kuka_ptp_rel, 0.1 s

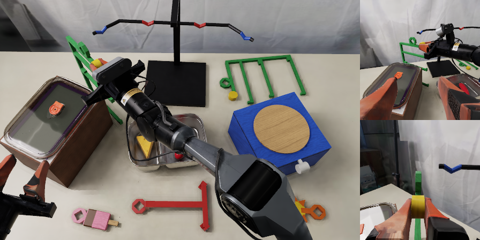R joints 46 129 -102 16 -19 -13, 472 178 258, 75 66 -8, 66 -75 0, 16. L joints -13 18 -28 12 26 -12, 193 254 320, 97 -19 -17, -19 -98 -2, 56. Camera -20 -20 849, 50 0 -86, 1 -100 0

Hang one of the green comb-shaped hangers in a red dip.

R: PTP_REL {A1 -0.04, A2 -0.04, A3 0.13, A4 -0.63, A5 0.00, A6 0.41}
R: GRIP(0.7)
L: GRIP(57.3)
